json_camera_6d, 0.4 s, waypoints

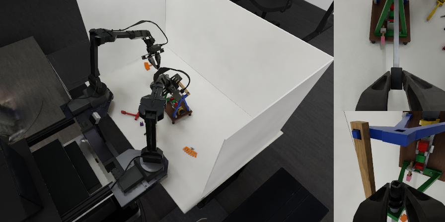R 49 -132 1343, 37 15 92, -72 67 18, 14. L -62 -287 1456, 33 90 29, -86 42 -30, 15. Camera 1231, 0 -58 -81
{"right": {"position": [0.049, -0.132, 1.343], "rotation": [0.583, 0.730, -0.356, -0.722, 0.667, 0.185], "gripper": 0.014}, "left": {"position": [-0.062, -0.287, 1.456], "rotation": [0.393, 0.152, -0.907, -0.857, 0.419, -0.301], "gripper": 0.015}}

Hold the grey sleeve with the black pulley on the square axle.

{"right": {"position": [0.049, -0.132, 1.343], "rotation": [0.584, 0.729, -0.356, -0.721, 0.668, 0.184], "gripper": 0.000}, "left": {"position": [-0.056, -0.281, 1.450], "rotation": [0.392, 0.145, -0.909, -0.855, 0.421, -0.302], "gripper": 0.000}}
